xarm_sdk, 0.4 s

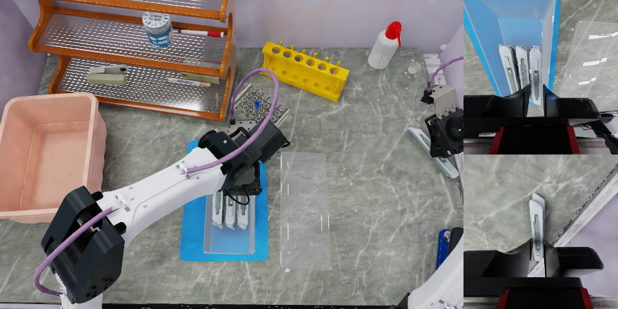R 412 -477 31, 29 17 -94, 50 -87 0, 22. L 289 -4 72, 34 -7 -94, -1 -100 7, 27. Camera 14 -5 845, 42 3 -91, 2 -100 -3
right.set_servo_cartesian([412.4, -477.1, 30.8, 179.8, -19.7, 30.0])
right.set_gripper_position(214)
left.set_servo_cartesian([289.2, -3.7, 72.3, 175.9, -19.9, 0.5])
left.set_gripper_position(264)

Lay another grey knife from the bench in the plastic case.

right.set_servo_cartesian([412.8, -474.2, 48.8, 179.8, -19.7, 30.0])
right.set_gripper_position(0)
left.set_servo_cartesian([278.4, 62.9, 134.1, 174.1, -18.6, 1.2])
left.set_gripper_position(265)
